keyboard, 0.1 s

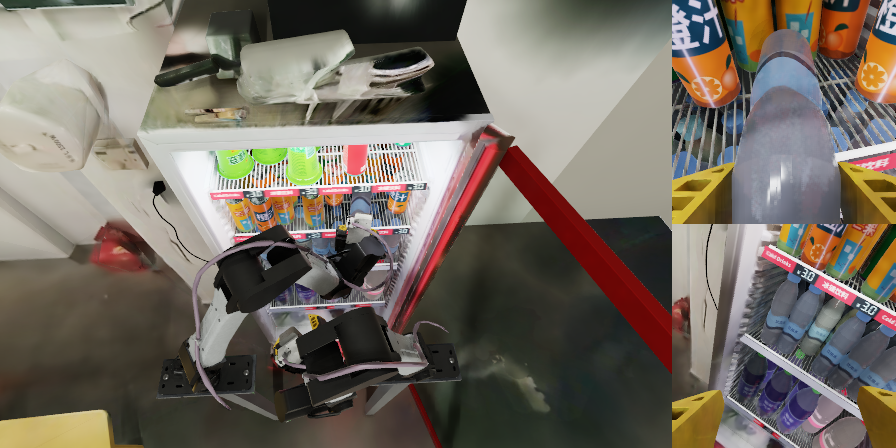R -94 854 241, -40 23 88, 80 -38 47, 80. L 58 816 498, 12 36 93, 99 2 -14, 54. Camera 852, 0 84 54, 100 0 0

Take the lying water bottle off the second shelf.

R> x1 L> a1 r1 s7 x19
